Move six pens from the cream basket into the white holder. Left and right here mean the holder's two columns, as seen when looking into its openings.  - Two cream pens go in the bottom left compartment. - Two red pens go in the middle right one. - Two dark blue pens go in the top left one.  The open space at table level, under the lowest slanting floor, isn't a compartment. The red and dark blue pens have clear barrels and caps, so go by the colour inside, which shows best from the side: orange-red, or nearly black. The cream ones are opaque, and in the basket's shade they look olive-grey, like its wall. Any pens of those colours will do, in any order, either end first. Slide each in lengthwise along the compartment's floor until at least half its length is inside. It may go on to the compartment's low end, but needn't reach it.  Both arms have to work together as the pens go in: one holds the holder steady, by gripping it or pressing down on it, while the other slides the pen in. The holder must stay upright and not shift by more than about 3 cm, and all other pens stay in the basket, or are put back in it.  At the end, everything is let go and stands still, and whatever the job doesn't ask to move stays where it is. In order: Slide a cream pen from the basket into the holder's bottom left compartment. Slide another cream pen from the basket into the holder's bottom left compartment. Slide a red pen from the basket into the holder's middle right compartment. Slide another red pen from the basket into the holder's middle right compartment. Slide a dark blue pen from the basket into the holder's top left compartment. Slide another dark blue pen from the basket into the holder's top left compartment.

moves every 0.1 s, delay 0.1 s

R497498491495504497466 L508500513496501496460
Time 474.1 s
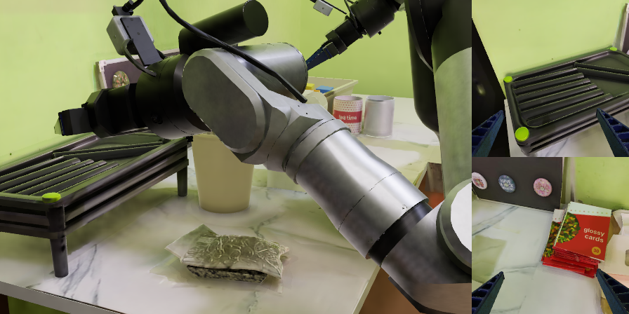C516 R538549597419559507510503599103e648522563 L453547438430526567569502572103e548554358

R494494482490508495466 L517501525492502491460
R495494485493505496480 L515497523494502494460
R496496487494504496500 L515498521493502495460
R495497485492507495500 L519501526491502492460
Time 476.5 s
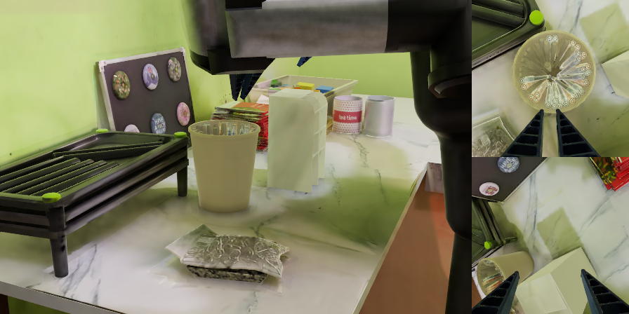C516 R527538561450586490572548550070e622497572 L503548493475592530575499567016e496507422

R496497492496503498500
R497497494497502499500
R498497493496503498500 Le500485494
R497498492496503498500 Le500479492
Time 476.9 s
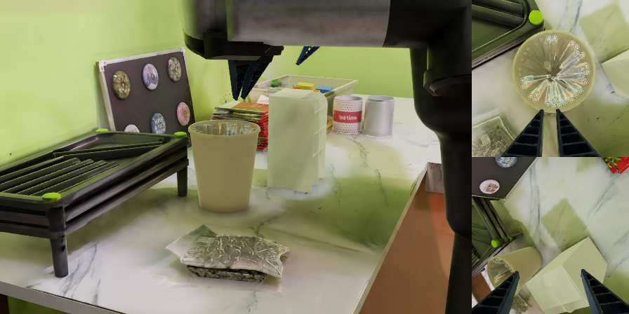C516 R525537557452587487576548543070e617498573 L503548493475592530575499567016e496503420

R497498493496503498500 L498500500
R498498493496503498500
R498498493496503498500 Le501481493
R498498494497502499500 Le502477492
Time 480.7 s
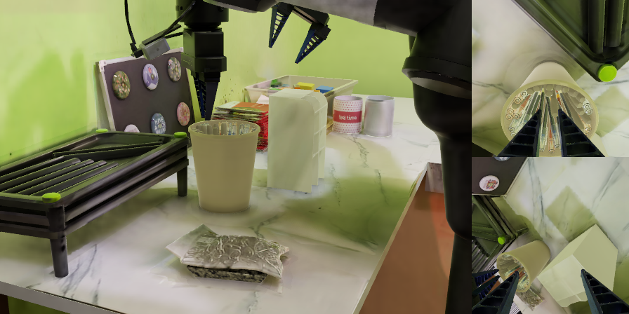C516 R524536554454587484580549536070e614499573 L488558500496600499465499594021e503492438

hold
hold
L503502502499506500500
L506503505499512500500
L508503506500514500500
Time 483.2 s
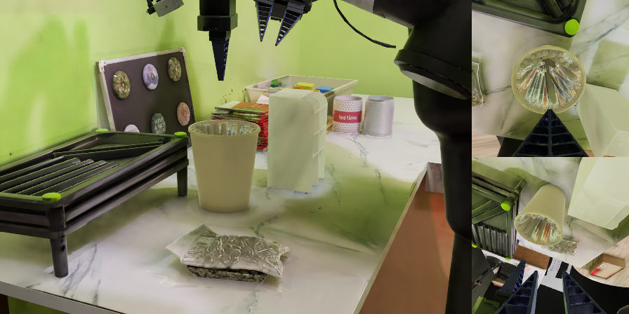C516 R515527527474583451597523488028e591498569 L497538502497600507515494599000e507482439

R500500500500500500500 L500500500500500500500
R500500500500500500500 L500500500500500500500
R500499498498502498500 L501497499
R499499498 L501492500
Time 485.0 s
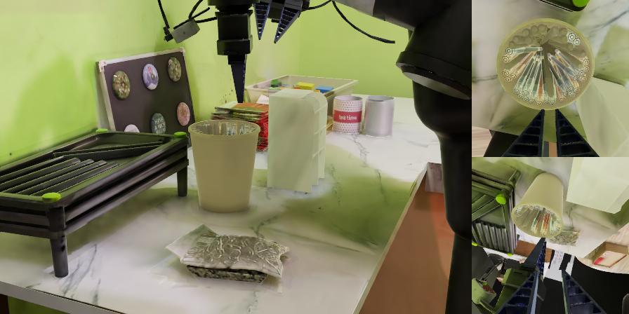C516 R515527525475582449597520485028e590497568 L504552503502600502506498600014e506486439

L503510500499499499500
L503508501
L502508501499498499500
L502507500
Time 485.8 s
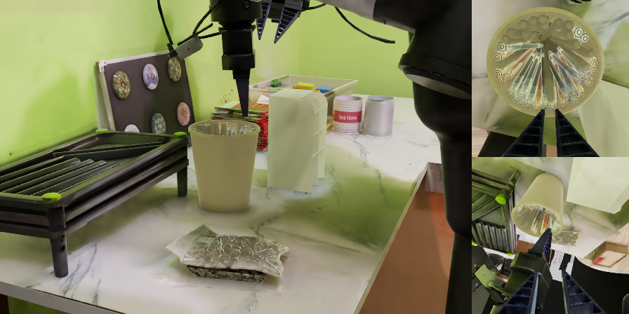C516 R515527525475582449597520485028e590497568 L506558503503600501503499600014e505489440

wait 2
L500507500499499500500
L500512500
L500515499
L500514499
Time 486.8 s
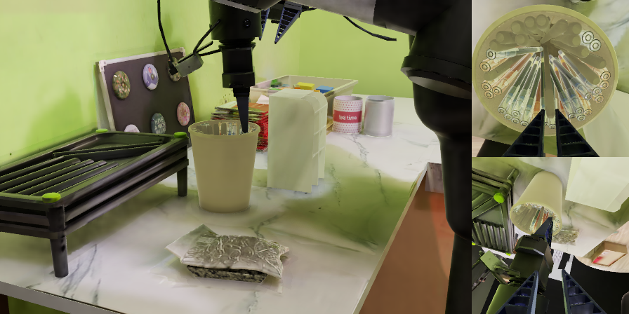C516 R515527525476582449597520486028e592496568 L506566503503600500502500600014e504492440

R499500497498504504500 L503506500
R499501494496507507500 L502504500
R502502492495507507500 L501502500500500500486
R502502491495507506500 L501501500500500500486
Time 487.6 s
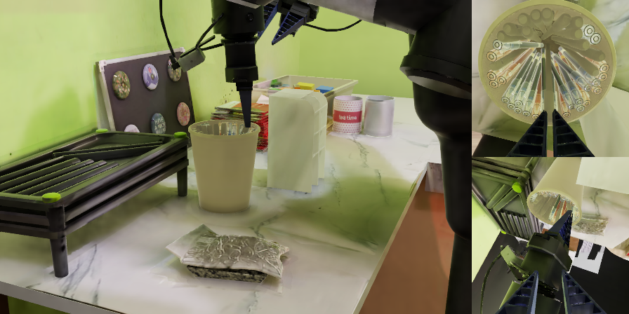C516 R514527521453571447588533466028e609497572 L507561503503600502500498600008e504489437

R500501494496506505500 L502469499505487500494
R502503495496505503500 L501470500505490500494
R502502494496504503500 L503471500506493499494
R500502494496505504500 L503467500508492498494
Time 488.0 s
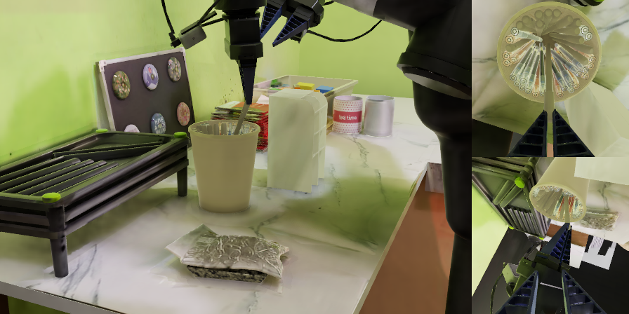C516 R513526519445564447583537458028e616497573 L508550503504600509483492598008e503484432

R501502494497505504500 L502465501509492499494
R502502494497505504500 L503467501510494498494
R502502495496505504500 L503468501510496498494
R502503496496504503500 L502472500509497498494e495500483
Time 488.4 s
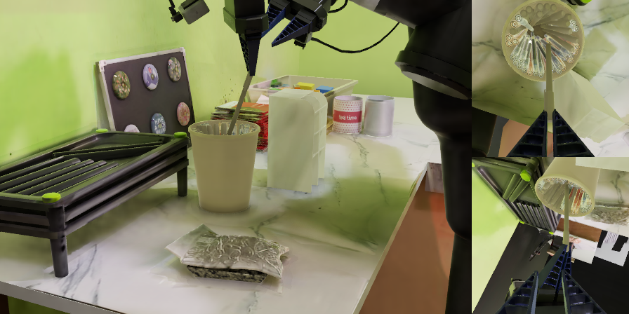C516 R513526517437558449577540450028e622495572 L508536503504597523473479594008e502480424

R501503497498504502500 L504477501507498498494e495503487
R501502498 L502487500504499499494
R501503498498502501500 L502493505505499499494
R500503498497503501500 L503495509506498499494
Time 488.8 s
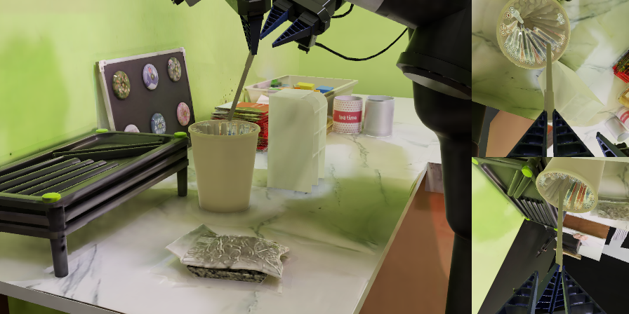C516 R513526516433554450574541446028e625493571 L509530504506595531470472591008e501480420

R501503498498503501500 L502495509505498499494
R501502499499502501500 L502495507504499499494
R501503499498502501500 L501496506504498499494
R501502499498503501500 L501496506504498499494
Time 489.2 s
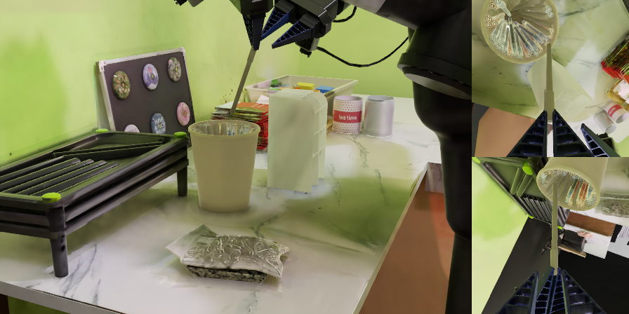C516 R513526515430551450571542443028e627492571 L510528507506592538467466588008e500480418

R501502499 L502497506504499499494
R500502500499502501500 L502496506504499499494
R500502500 L501497504
R501503501 L500498502
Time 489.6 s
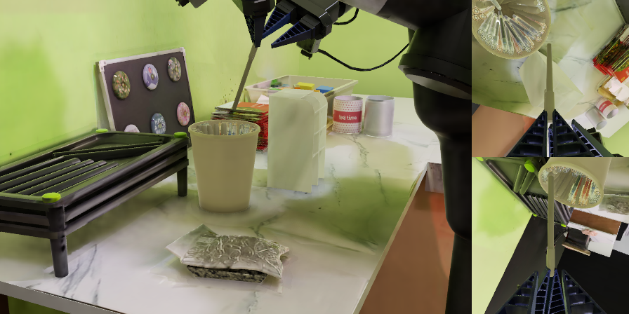C516 R513526514428550451569543442028e628491570 L511527509507591542466463586008e500481417

R501502501
R501502502
hold
hold
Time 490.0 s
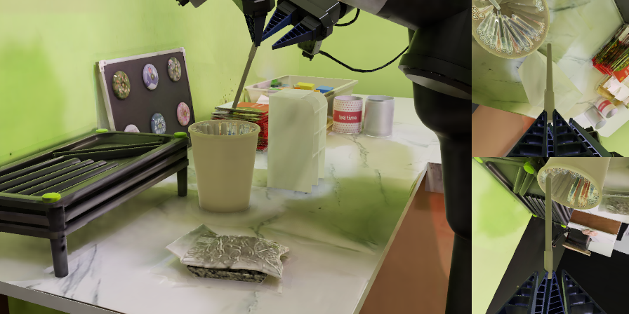C516 R514527514428550452569542441028e629491570 L510527510507591542466463586008e500481417

hold
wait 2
R492505496
R485509491500501499500
R483510488
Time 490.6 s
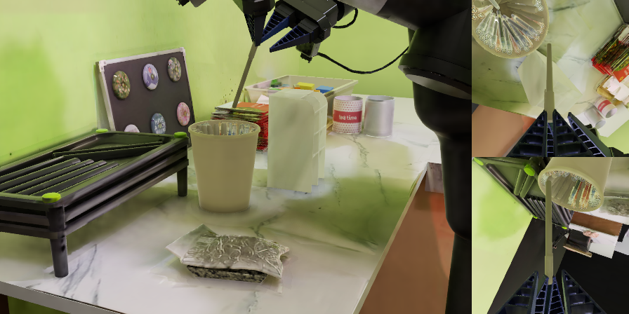C516 R511529513428550453568541440028e625493571 L510527510507590542466462586008e500481417

R483510489500500499500
R487508492
R492505494
R496503498500500500472
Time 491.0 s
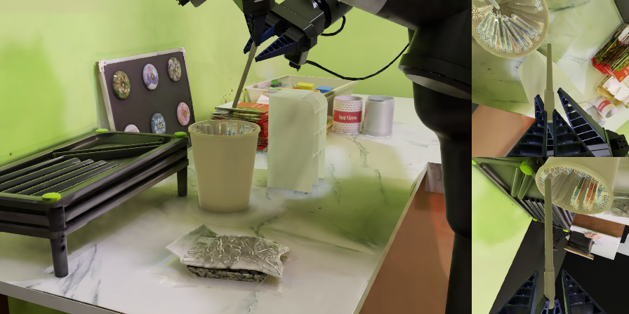C516 R506532509428551453569541440028e619497573 L510527510507590542466462586008e500481417

R499501499500500500472
R499500500500500500486
R500500499499500500492
R500500499499500500492
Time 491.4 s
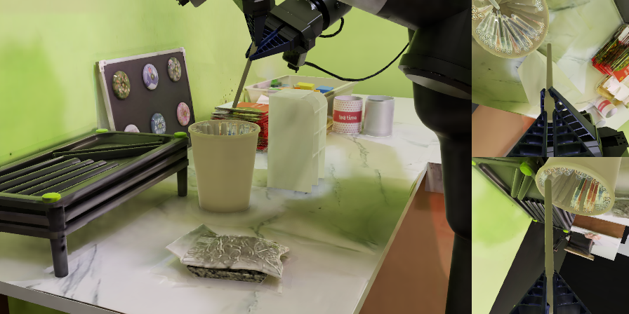C516 R505533509428551453569541440008e618498573 L510527510507590542466462586008e500481417

R499500499500500500492
L500500500500500500514
L500500500500500500508
hold
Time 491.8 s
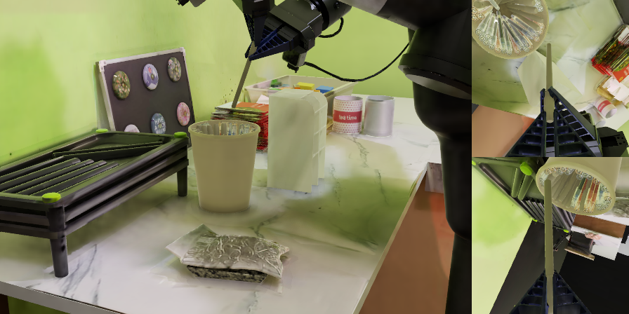C516 R505533509428551453569541440008e617498573 L510527510506590542466462586017e500481417

hold
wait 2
R500502501 L500491495
R499504502 L499482491
R512501509501497502492 L501490500
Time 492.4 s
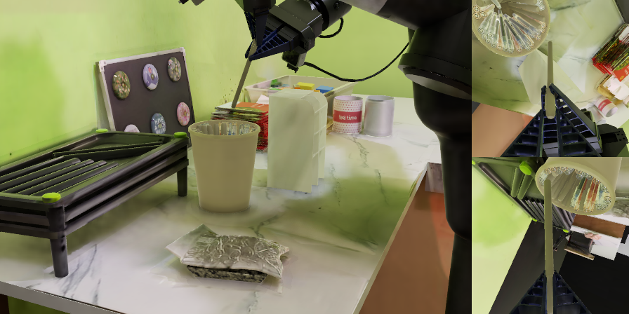C516 R505533509428551453569541440008e619497572 L511524508507591542466463586016e500480417

R525498516502495504492 L505505510501500500500
R518498516502498503492 L505508508
R521502509501497504492 L506510508501500500500
R530504507501494506492 L508512514
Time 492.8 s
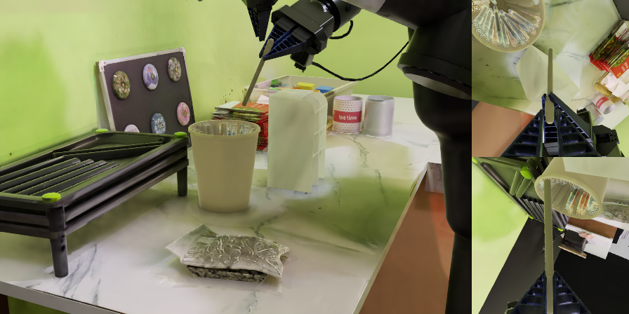C516 R514532513429547448570547447008e628495571 L512525512507589544465460585016e500481419

R532508509501495505492 L510515514501501500500e498511511
R532510504500495505492 L509514515502501500500e498512511
R534515499500494505492 L511514516
R537516496500493505492e536540491 L511514515502501500500
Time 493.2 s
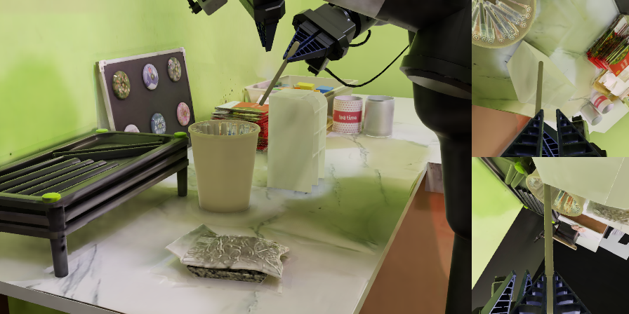C516 R526535515430542442571553453008e640495567 L517530519507588546466459585016e500484423

R537516496499495506492e539547486 L510515515
R532514494498496507492 L510516516501500501500
R529514491498496506492 L511514516502500501500
R528515492499497505492 L510514515
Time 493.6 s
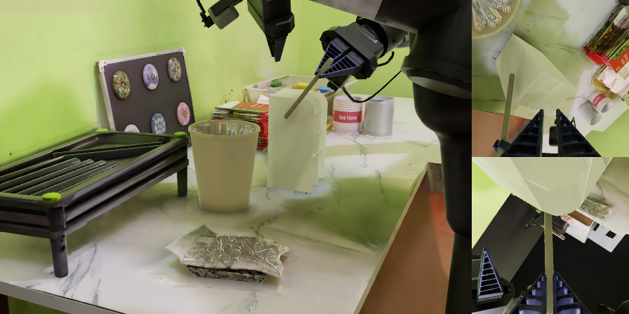C516 R540542512431534437568559457008e653510561 L521536526507587549467456583016e501486428

R529517491500497506492 L511516516501501500500
R527516491499498506492 L509515515
R526517494500500506492 L508516513501500500500
R525517497501502507492 L508516512502500500500e501513510
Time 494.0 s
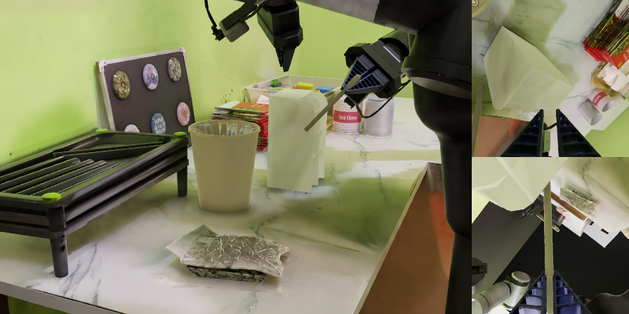C516 R551548509430528435564566460008e664520550 L525541532507586551468454583016e502489433

R522514498501502506492 L508515510e501513509
R517511498501501504492 L507511508
R512509503502503503492 L505510506
R508507506503504503492 L503512503
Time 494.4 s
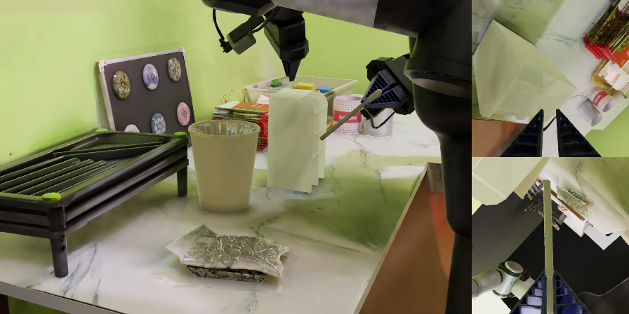C516 R559553509426523437557571459008e671525539 L528546536507585552468453582016e502493436

R506505506503503503492 L503512502
R505503505502503502492 L503510501
R505503505502503502492 L503508501
R505503504502502502492 L502508501
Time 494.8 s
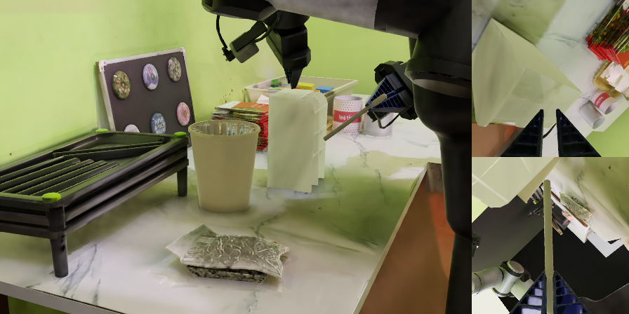C516 R561554511422522441552575460008e674526534 L530550537507585552468453582016e502494437

R504503504502502501492 L502508501
R504504505502502501492 L502508500
R503503503 L502507500
R502502502 L501506499
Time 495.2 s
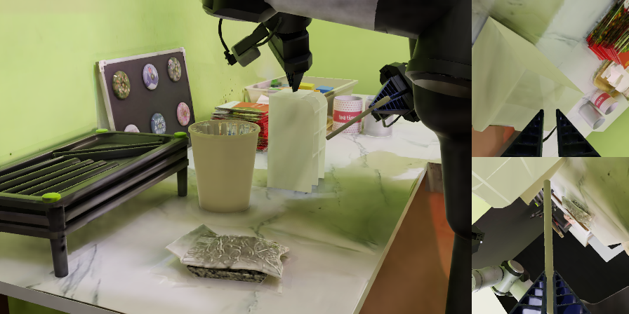C516 R562555512421522443550577460008e676526530 L530551538507585553468452582015e503495438

L501506498
L500506497
L500506497
L501506498
L500506498
L500506497
L501506497
R492509503501501500492 L500506497
R483518506 L500505497
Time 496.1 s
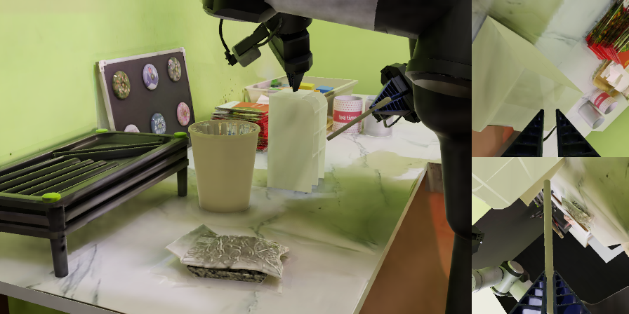C516 R561557513420523444550577460008e674528532 L530551538507585553468452581015e503495438

R478521508 L500505497
R477521509 L500506497
R476521510 L500506497
R476521510 L500505497
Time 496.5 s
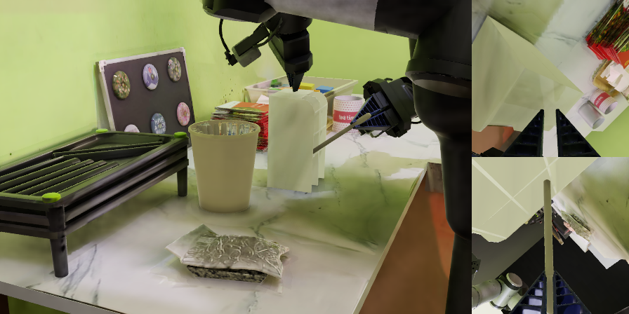C516 R552566516420523444549577460008e668535538 L530551538507585553468452581015e503495438

R476522509 L500505497
R475522509 L500506497
R481516507 L500506497
R488510505 L500505497
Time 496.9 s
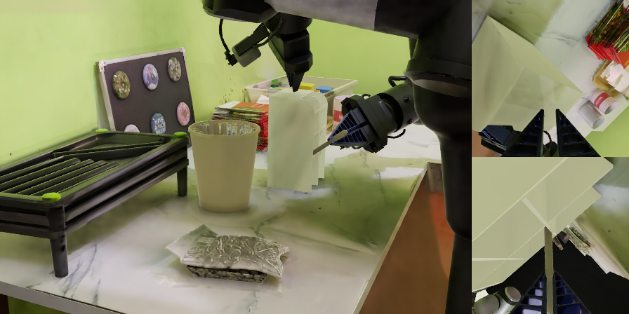C516 R543574520420523444550577461008e660541543 L530551538507585553468452581015e503495438

R493506503 L500505497
R496503501 L500506497
R498501500501500500514 L500506497
R499500500501501500510 L500505497
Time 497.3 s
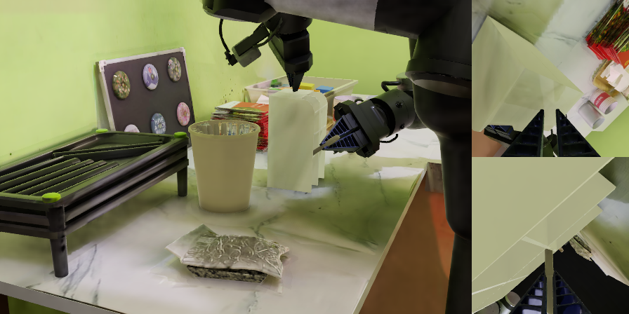C516 R541576521420523445550577461010e657543544 L530551538507585553468452581015e503495438

R500500499500500500507 L500505497
L500506497
L500506497
L500505497
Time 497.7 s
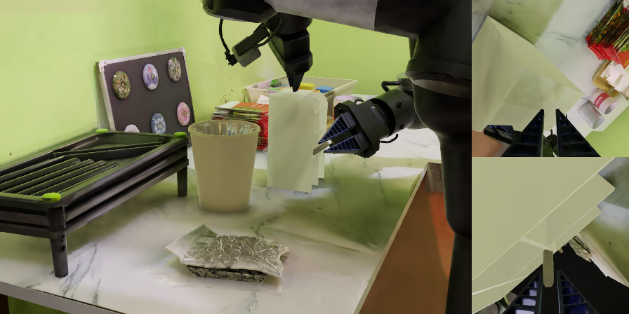C516 R541576521420523445550578461018e658543544 L530551538507585553468452581015e503495438

R504498503 L500505497
R509497506 L500506497
R512498509 L500501497
R512498509 L499496496
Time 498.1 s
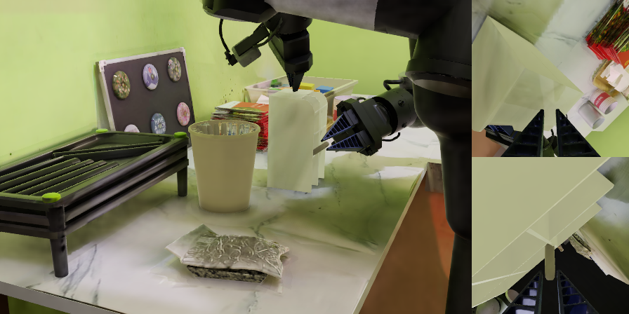C516 R544575522420523444549578461018e659542543 L530551538507585553468452582015e503494438

R514495509500501500510 L490489487495500501500
R516492509500501500510 L481483480491499502500
R513493506501500499505 L481483485493498502500
R512492506 L479493484493499502500
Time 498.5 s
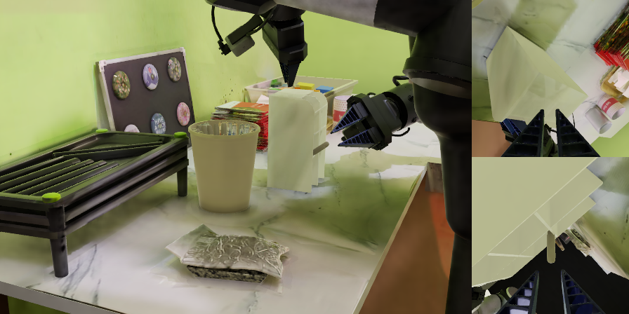C516 R549572526420523445549578460027e663539542 L526546531506590544468460586015e503491437

R515489506 L473501479491499502500
R515490506 L472501480492498502500
R515490506 L473502480492498502500
R516489507 L472503478491498502500
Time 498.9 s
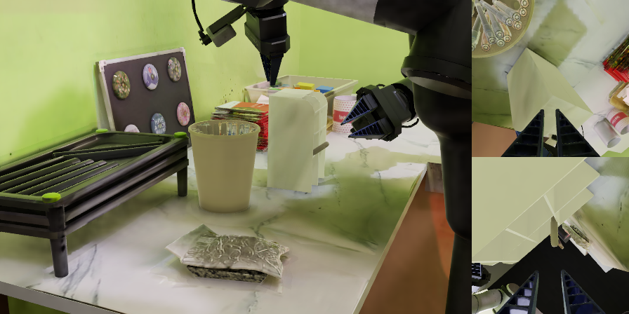C516 R555568528420523445549577460027e666535541 L516547523504594533468470590015e503489435

R515490507 L473502480492498502500
R509495503 L473502480492498501500e498504498
R503499501 L471503477492498501500e498504499
L474503480493498501500
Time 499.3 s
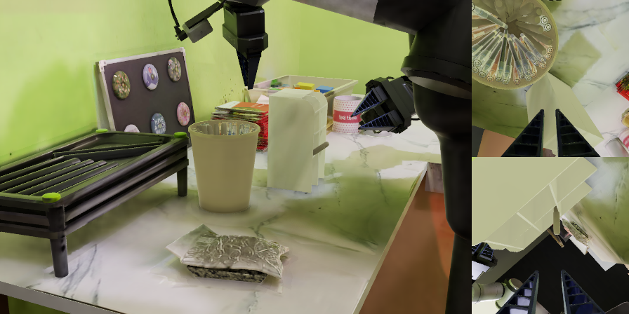C516 R559565530420523445550577461027e668532539 L505547514501598522467480592015e503489435

L474502479492499502500
L474503479491499502500
L477503482492498502500
L485502488495498501500
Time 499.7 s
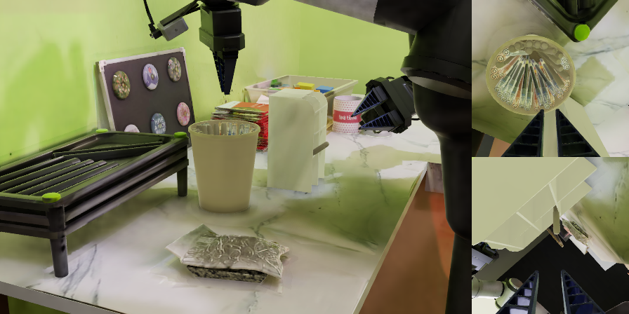C516 R559565530420524445550577461027e668532539 L495549506499599510466490593015e503489435

L490507491496499501500
L492511492495500501500
L493512492495499501500
L494510493496499501500e502496501
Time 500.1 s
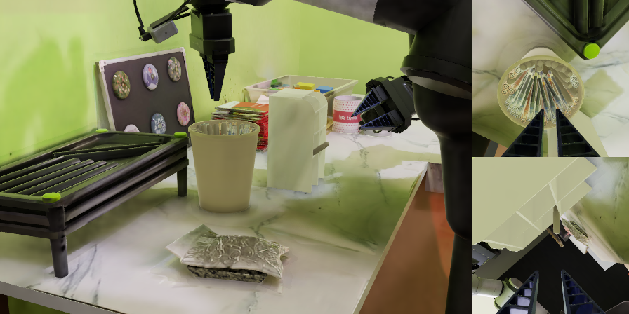C516 R559565530420524445550578461027e668532540 L492552503498600505465495593015e503489437

L495508494497499501500e502494501
L494505495
L495505495498500501500
L496506496497500500500
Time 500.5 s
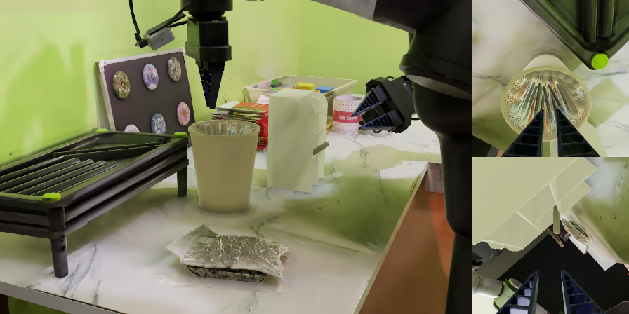C516 R559565530420524445550578461027e668532540 L490554501497600502465497593015e504489437

L496507496497499500500
L497505496
L498503497
L499501498
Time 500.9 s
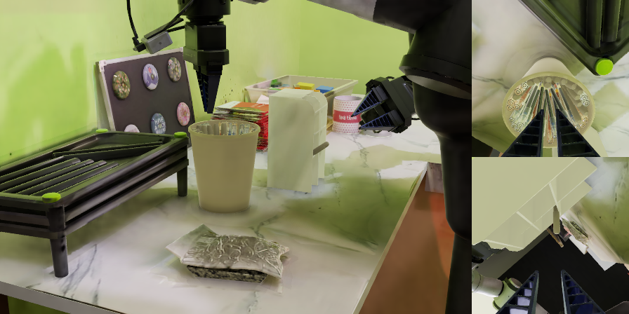C516 R559565530420524445550578461027e668532540 L490556500497600500464499593015e504489438

L498501498e501495500
L498501498
L498500498
L500500499
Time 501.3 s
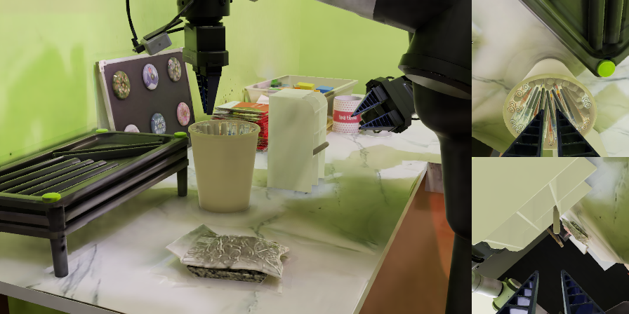C516 R559565530420524445550578461027e668532540 L489556500496600499464499593015e504488438

hold
hold
hold
hold
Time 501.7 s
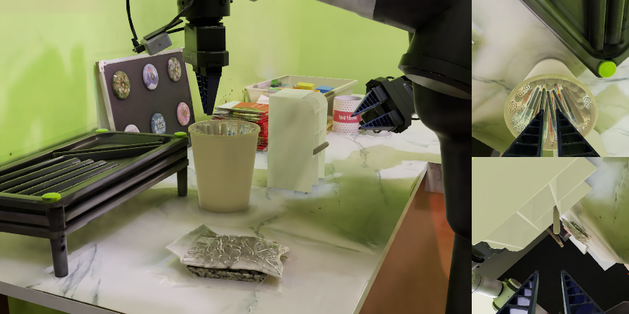C516 R559565530420524445550578461027e668532540 L489556500497600499464500593015e504488438

hold
L499506500
L499512500
L499515498
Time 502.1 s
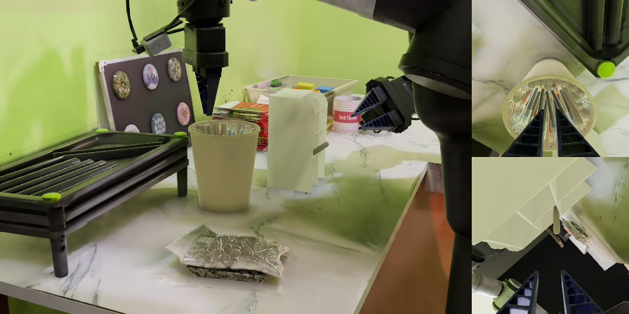C516 R559565530420524445550578461027e668532540 L489558500497600500464499593015e504489437

L499515498
L499513499
L499512499
R490491496500499493500 L498511499
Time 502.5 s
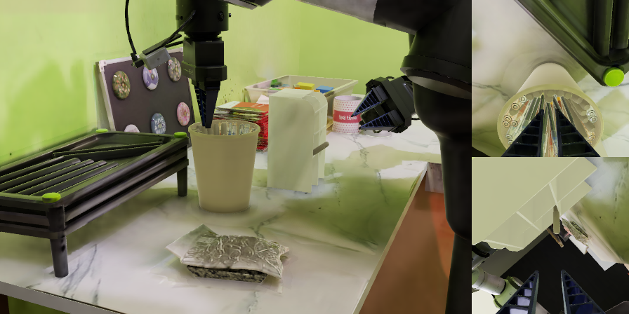C516 R559565530420524445550578461027e667529542 L488563500497600500464499593015e503491437

R481482493500498487500 L498510498
R476476490501497485500 L498507499
R475477490501498484500 L499505499
R485485493501498491500 L499503499
